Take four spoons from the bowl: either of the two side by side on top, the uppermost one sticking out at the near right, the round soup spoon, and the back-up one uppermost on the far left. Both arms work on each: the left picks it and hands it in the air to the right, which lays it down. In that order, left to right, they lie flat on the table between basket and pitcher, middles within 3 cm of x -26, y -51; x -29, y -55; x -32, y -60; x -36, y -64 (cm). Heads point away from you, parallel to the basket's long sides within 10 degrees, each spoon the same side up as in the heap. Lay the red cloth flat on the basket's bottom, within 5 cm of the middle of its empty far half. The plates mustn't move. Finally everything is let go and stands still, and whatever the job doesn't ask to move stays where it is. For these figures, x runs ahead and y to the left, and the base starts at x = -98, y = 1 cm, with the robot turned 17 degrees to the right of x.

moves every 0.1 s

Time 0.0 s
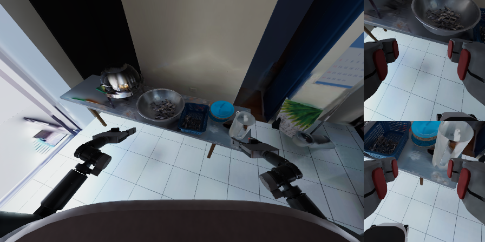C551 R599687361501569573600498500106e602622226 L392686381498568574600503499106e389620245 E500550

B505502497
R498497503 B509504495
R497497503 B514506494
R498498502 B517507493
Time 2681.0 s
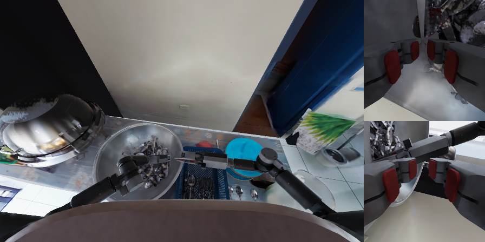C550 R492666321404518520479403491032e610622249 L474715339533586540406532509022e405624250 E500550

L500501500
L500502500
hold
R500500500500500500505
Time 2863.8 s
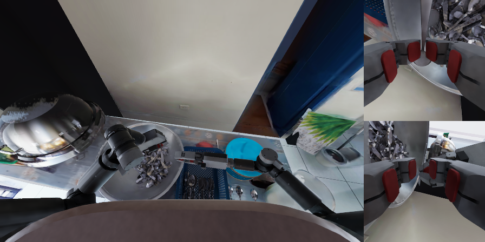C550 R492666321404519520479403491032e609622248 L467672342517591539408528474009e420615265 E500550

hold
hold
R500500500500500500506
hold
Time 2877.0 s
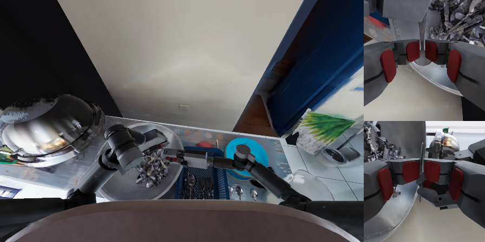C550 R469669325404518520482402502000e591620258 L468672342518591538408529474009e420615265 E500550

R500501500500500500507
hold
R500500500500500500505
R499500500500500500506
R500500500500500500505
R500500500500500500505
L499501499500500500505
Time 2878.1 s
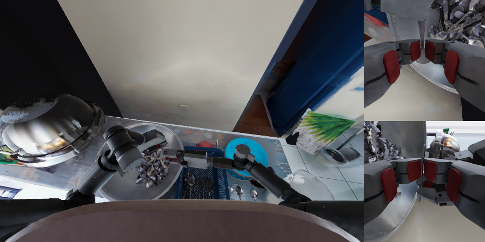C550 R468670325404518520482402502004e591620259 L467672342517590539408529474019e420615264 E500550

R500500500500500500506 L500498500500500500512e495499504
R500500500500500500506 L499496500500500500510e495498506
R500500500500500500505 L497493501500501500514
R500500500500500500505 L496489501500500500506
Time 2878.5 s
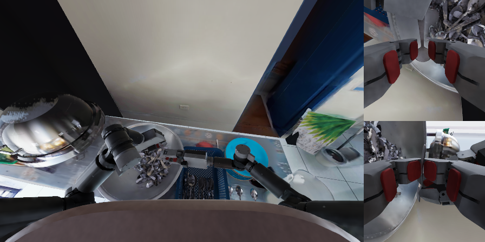C550 R468670325404518520482402502004e591620259 L466670342517590539408528474032e419614266 E500550

R500500500500500500505 L494485502500500500512
R500500500500500500506 L492481502
R500500500500500500506 L490477503
R500500500500500500505 L488478501500500499508
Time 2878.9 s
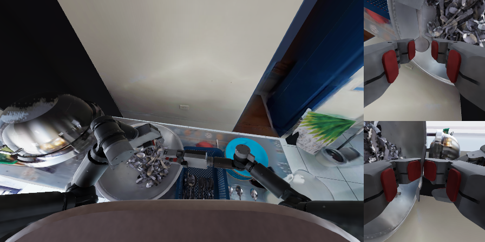C550 R469670325404518520482402502005e591620259 L462662343517591539408528474037e419612270 E500550

L486481499e492495511
R500500500500500500506 L491489500e492497508
L498497502501500501508
R500500500500500500507
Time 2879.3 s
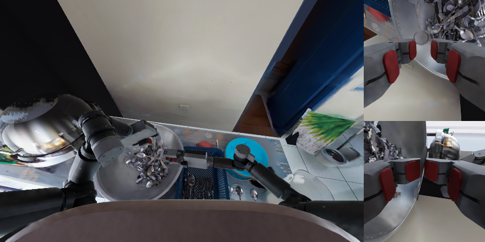C550 R469670325404518520482402502004e591620259 L459657343517590539408529475033e417610272 E500550

R500500500500500500505
R500500500500500500506 L500500500500500500510
R500500500500500500505
R500500500500500500505
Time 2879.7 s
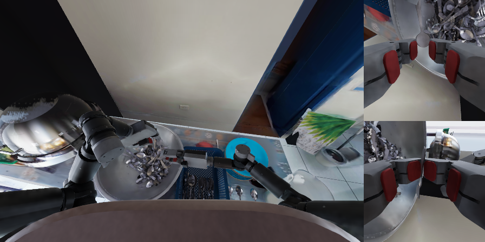C550 R469670325404518520482402502004e591620259 L459657343517590539408529475030e417610272 E500550

R500501500500500500505 L500500500500500500507
R500500500500500500505
R500500500500500500506
R501500501500500500506 L500500500500500500505
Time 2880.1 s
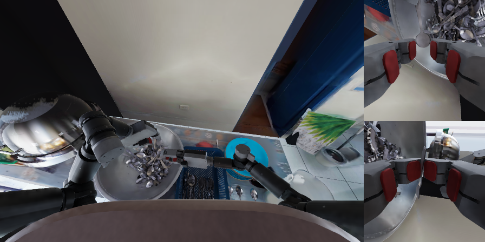C550 R468669325404518520482402502004e591620259 L459657343517590539408529475035e417610272 E500550

R500500500500500500505 L500500500500500500506
R500500500500500500505
R500501500500500500505
R500501500500500500505 L500500500500500500506
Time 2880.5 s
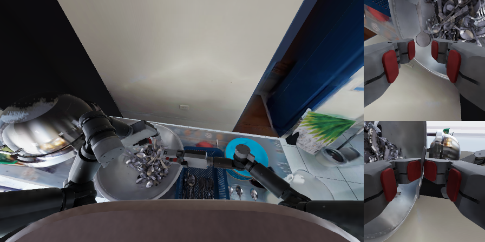C550 R469670325404518520482402502004e591620259 L459657343517590539408529475038e417610272 E500550

R500500500500500500505
R500500500500500500505
R500500500500500500505 L500500500500500500510
hold
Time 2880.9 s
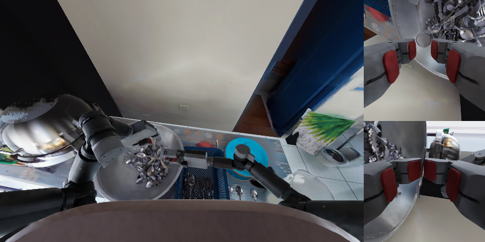C550 R469670325404518520482402502005e591620259 L459657343517590539408529475033e417610272 E500550

hold
R500500500500500500505 L500500500500500500509
R500500500500500500505
R501501500500500500506
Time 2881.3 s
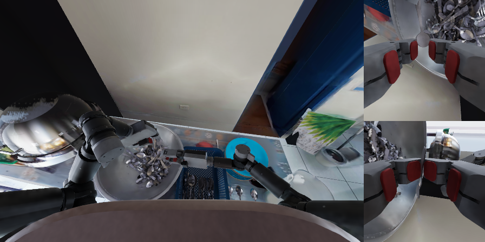C550 R469670325404518520482402502004e591620259 L459657343517590539408529475034e417610272 E500550

R500500500500500500506 L500501500500500500507
R500500500500500500505
hold
R500500500500500500507 L500500500500500500507
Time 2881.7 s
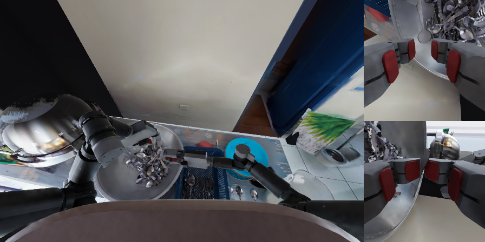C550 R469670325404518520482402502005e591620259 L459657342517590539408529475039e417610272 E500550

hold
R500500500500500500506
R500501500500500500505 L500500500500500500506
R500500500500500500505
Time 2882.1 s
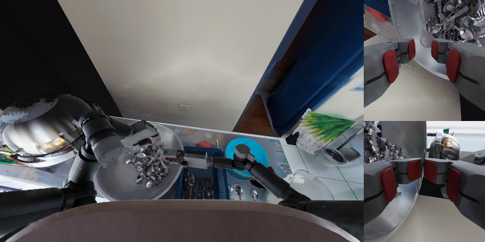C550 R469670325404518520482402502004e591619259 L459657342517590539408529475039e417610272 E500550

hold
R500500500500500500506 L500500500500500500505
R500501500500500500507 L500500500500500500505
hold
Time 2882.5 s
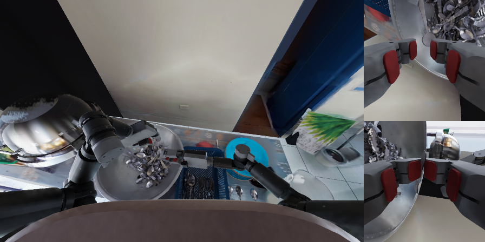C550 R469670325404518520482402502005e591619259 L459657342517590539408529475034e417610272 E500550

R500500500500500500507
L500500500500500500507
R500500500500500500506
hold
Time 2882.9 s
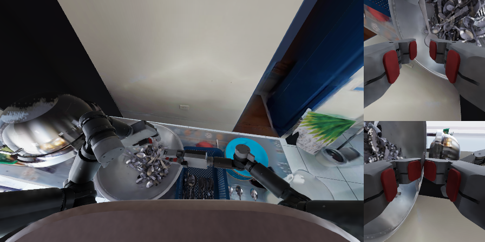C550 R469670325404518520482402502005e591619259 L459657342517590539408529475032e417610272 E500550

R501500500500500500505 L500500500500500500508
R500501500500500500506
R500500500500500500505
L500500500500500500508
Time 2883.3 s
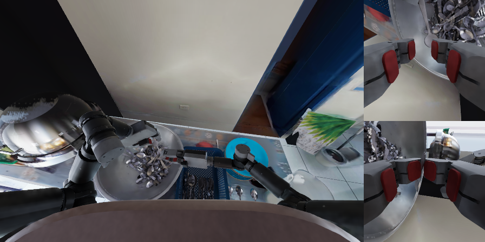C550 R469669325404518520482402502004e591619259 L459657342517590539408529475037e417610272 E500550

R500500500500500500506
R500501500500500500506
L500500500500500500510
R500500500500500500506
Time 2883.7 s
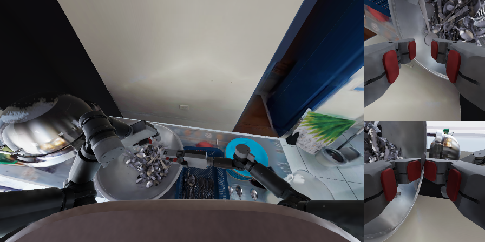C550 R469670325404518520482402502004e591619259 L459657342517590539408529475037e417610272 E500550

R500500500500500500505
R500500500500500500505 L500500500500500500509
hold
R500500500500500500505
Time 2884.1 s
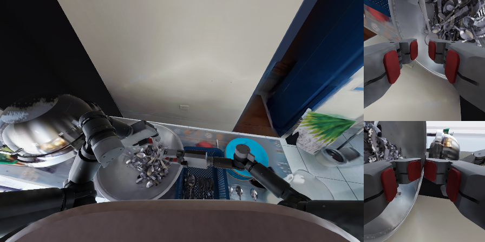C550 R469670325404518520482402502005e591619259 L459657342517590539408529475034e417610272 E500550

L500500500500500500508
hold
hold
L500500500500500500508
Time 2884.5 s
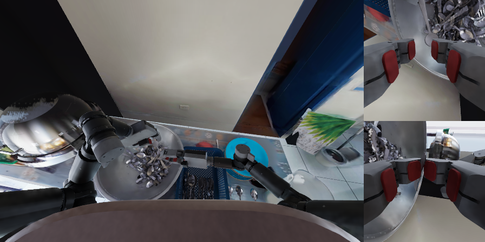C550 R469670325404518520482402502005e591619259 L459657342517590539408529474039e417610272 E500550

hold
hold
L500501500500500500508
hold
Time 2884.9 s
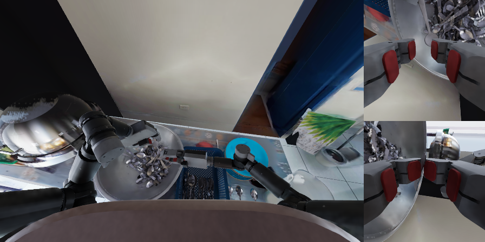C550 R469670325404518520482402502005e591619259 L459658342517590539408529474033e417610272 E500550

hold
L501500500500500500507
hold
hold
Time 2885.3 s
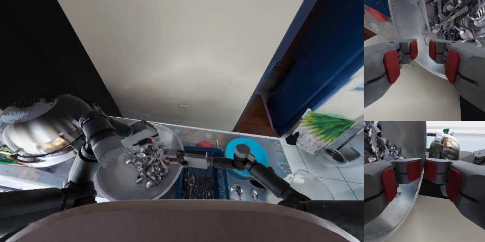C550 R469670325404518520482402502005e591619259 L459657342517590539408529474034e417610272 E500550

L500500500500500500507
hold
hold
L500500500500500500505
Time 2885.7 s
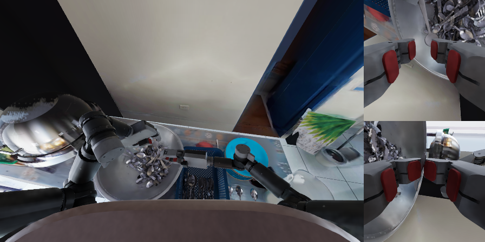C550 R469670325404518520482402502005e591619259 L459657342517590539408529474038e417610272 E500550

L500500500500500500505
hold
hold
L500500500500500500508
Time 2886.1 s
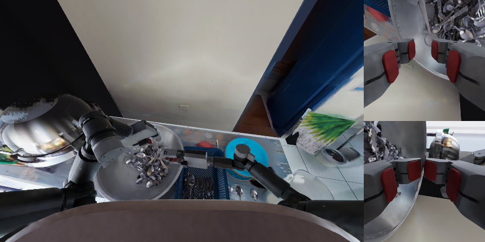C550 R469670325404518520482402502005e591619259 L459657342517590539408529474038e417610272 E500550

hold
hold
L500500500500500500508
hold
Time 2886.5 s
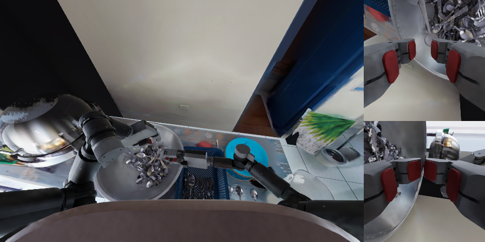C550 R469670325404518520482402502005e591620258 L459657342517590539408529474033e417610272 E500550

hold
R505500497500501499500 L500501500500500500508
R511499494501501497500
R513500492502500496500
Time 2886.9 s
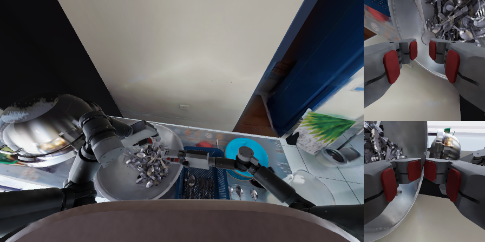C550 R471669324404520521480402502005e594621255 L459658342517590539408529474030e417610272 E500550

R513499492502500497500 L500500500500500500505
R512500493502501497500
R512500493502501497500
R512499492502500497500 L500500500500500500506
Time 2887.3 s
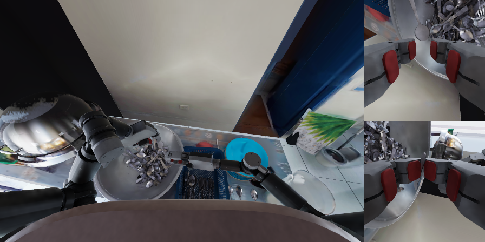C550 R477668321406524522475403499005e601624248 L459658342517590539408529474038e417610272 E500550

R513499492502500497500 L500500500500500500505
R512500493501501497500
R512500493501501497500
R512499493502500497500 L500500500500500500505
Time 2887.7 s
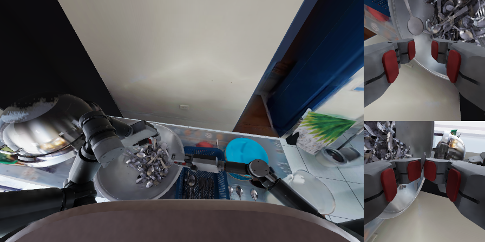C550 R482668319407528524471404497005e605625242 L459658342517590539408529474036e417610272 E500550

R512499493502500497500
R512499493502501497500
R512499493502501496500 L501500500500500500507
R511500493501500497500
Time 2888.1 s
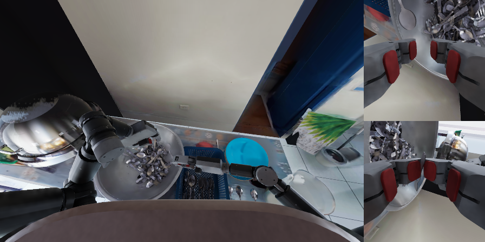C550 R487667316409532526466406495005e609625236 L459657342517590539408529474033e417610272 E500550

R512499493501500497500
R513499493501501497500 L500500500500500500509
R512499494502501497500
R512500493502501497500
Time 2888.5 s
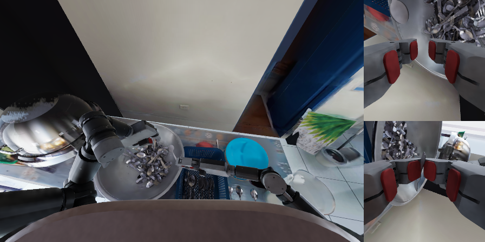C550 R492667313411535527462408493005e611625231 L459657342517590539408529474034e417610272 E500550

R512499493501501497500 L500500500500500500510
R512500493501501497500
R513500494
R513501493501500497500 L500500500500500500509
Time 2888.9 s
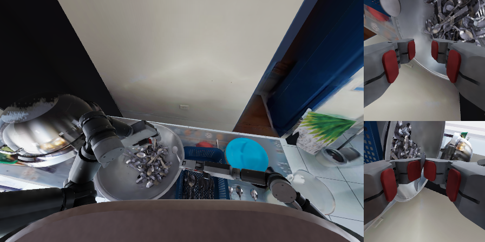C550 R498667311412538529458410492005e613624226 L459657342517590539408529474039e417610272 E500550

R512501493501501496500
R512500494501501497500
R510501494 L500500500500500500507
R510501494501501498500
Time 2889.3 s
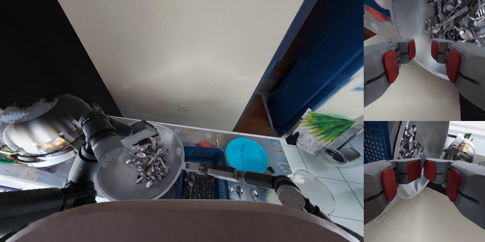C550 R502667308414542530454412491005e615623221 L459657342517590539408529474034e417610272 E500550

R512502494501501497500
R512501493500501497500 L500500500500500500506
R513501493
R512501494501501498500
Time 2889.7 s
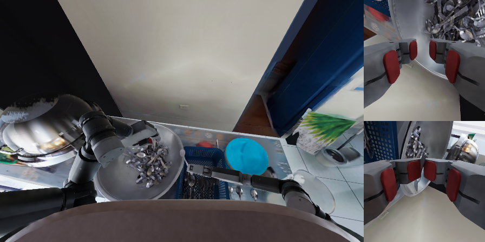C550 R508667306416545532451413491005e617622216 L459657342517590539408529474034e417610272 E500550

R512503494501501497500 L500501500500500500505
R508501495 L500500501500500500506
R509501495500501498500 L500500500
R511502494501501497500
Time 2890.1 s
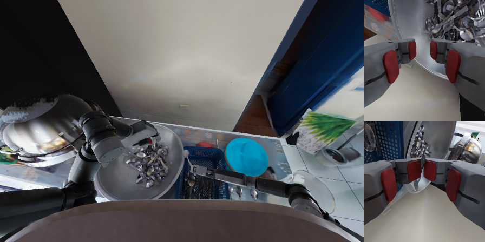C550 R512667305418546535448415492005e623619215 L459657342517590539408529474037e417610272 E500550

R512503490501500496500 L500501500500500500505
R512505486501498496500 L500500501
R513504491501499497500
R513503492501501497500 L500500500500500500511
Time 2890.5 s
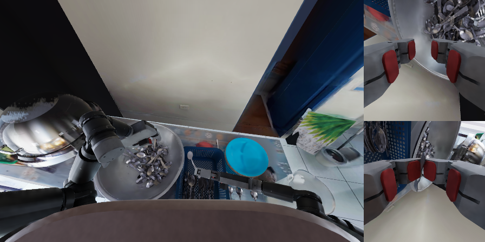C550 R517668302420549535445417492005e641611222 L459657342517590539408529474039e417610272 E500550

R510503493
R510503494501500497500
R512503494500500497500e516487506 L501500500500500500509
R512503492501500497500
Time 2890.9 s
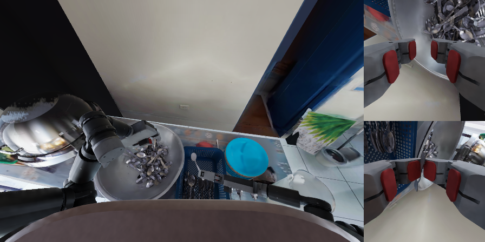C550 R522669299423552537442419492005e647606223 L459658342517590539408529474037e417610272 E500550

R513503492501501497500
R513503492500501497500 L500501500500500500510
R513503493501500497500
R510503494
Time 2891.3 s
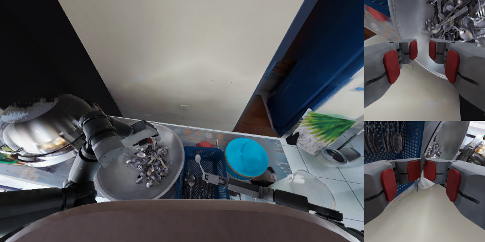C550 R527669296425554538439422491005e652600222 L459658342517590539408529474034e417610272 E500550

R510503494500501497500 L500500500500500500509
R511502493500501497500e510488502
R512502492501500497500
R513503493501501497500 L500500500500500500511
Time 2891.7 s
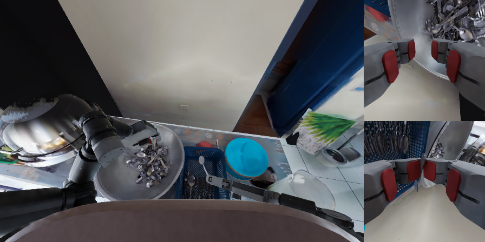C550 R532670294428557540435424492005e656595221 L459658342517590539408529474039e417610272 E500550

R513503493501501497500
R513503493500501497500
R510502494 L500500500500500500507
R510502494501500498500
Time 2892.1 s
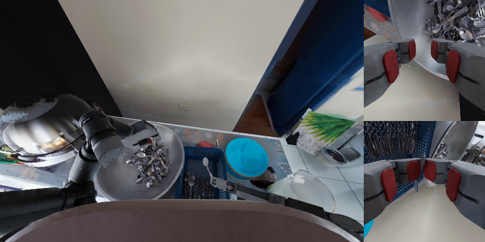C550 R536670292430559541433426493005e658591220 L459658342517590539408529474038e417610272 E500550

R512503493501501497500
R512503493500501497500e507487503 L500500500500500500507
R513502493501500497500
R513503493501500497500
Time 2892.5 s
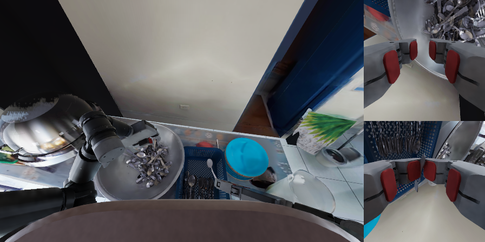C550 R542671289434561543430429493005e660586219 L459658342517590539408529474034e417610272 E500550

R513503492500501497500e506486503 L501500500500500500506
R509502494e506489506 L501500500500500500506
R509502493500500498500
R512503493501501497500
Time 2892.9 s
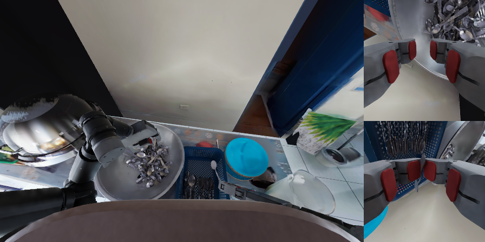C550 R547672287436563544428431493005e662581218 L459657342517590539408529474037e417610272 E500550

R512504492501501497500 L500501500500500500506
R512503493500501497500
R513502493500501497500
R513500494500501497500e471497440 L499499499500500500508
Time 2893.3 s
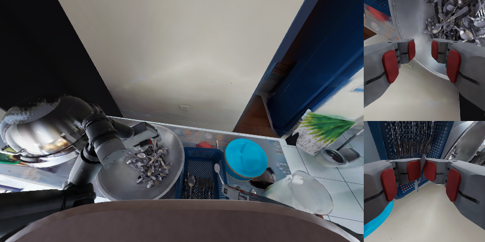C550 R549672283438565545425434493005e656577208 L456657342517590539408529474037e414608270 E500550

R511499498e467504441
R514502501501503497500 L501503501
R513503497501502497500 L501503501500501500508
R513503495e450507454 L500502500
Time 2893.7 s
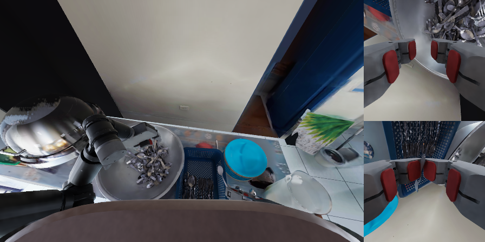C550 R558676283441567546423437493005e645582189 L461659344517590539408529475033e418611273 E500550

R514503497501502499500e454505465
R514503497501502498500 L500501500500500500509
R513503496
R508502497e473503487
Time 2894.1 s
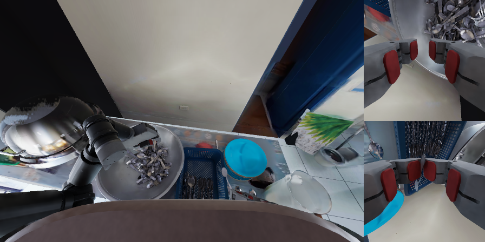C550 R563678281443568547422438494005e631583179 L461660344517590539408529474034e418611272 E500550

R507503497500501499500e474504489 L500499500500500500507
R511504497501501498500
R512506495
R511506494500501499500e480501493
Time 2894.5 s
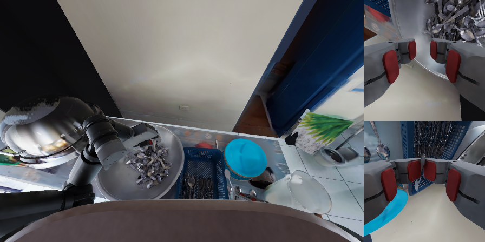C550 R567680279445568547420440494005e624584176 L461660344517590539408529474037e418611272 E500550

R511506493e474503493 L500500500500500500505
R512505496501501499500
R511506495
R510507494500500499500 L500499500500500500507
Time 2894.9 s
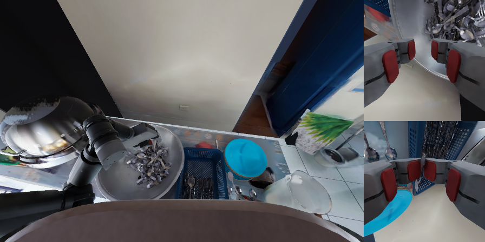C550 R571682277446569548420441494005e618584174 L461660344517590539408529474039e418611272 E500550

R511507494e479507499
R511507494500500499500e474509500
R512506497 L501500500500500500508
R510506496501501499500
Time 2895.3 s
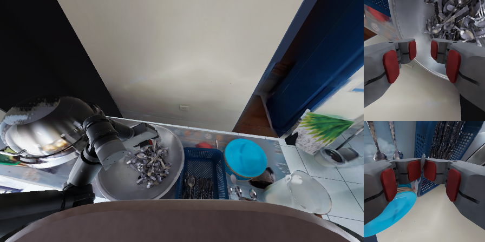C550 R576686274447570548419442493005e611587174 L461660344517590539408529474033e418611272 E500550

R510506495e485505501
R510506494500500499500e483508503 L500499500500500500509
R512507496
R511507495501500499500
